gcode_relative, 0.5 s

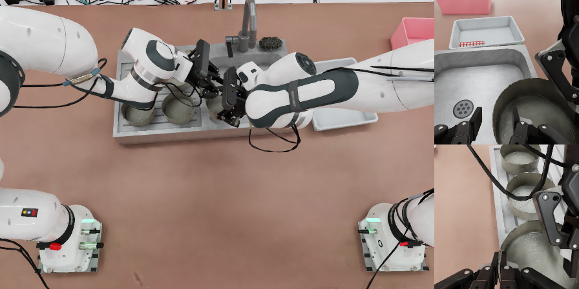R 338 25 174, 3 57 -82, 100 -5 0, 7. L 445 15 171, -5 -77 -64, -100 6 1, 43. Camera -99 33 1037, 36 1 -93, 0 -100 -1

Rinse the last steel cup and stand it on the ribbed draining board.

T1 G91 G1 X-0.8 Y0.1 Z-1.5 A-0.1 B0.0 C0.1 S0.0
T2 G91 G1 X-0.1 Y0.0 Z0.0 A0.0 B0.0 C0.0 S42.2
